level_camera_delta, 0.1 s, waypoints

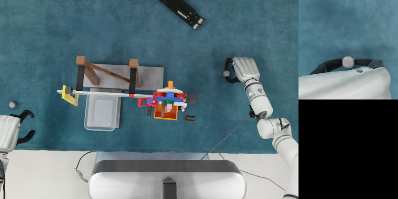R 297 1096 311, -49 87 -1, -3 -1 100, 23, tips 2 104 109, -9 123 136, -14 82 80, -29 82 69, -48 84 66. L -376 947 100, 53 80 28, 2 -35 94, 40, tips -4 93 116, 13 126 139, 14 82 75, 29 81 63, 47 85 58. Camera 1135, 0 98 19, 100 0 0

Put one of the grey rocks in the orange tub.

R499493501499501501483t500499501i500501500m500500500 L500500500500500500507t500500499i500499500
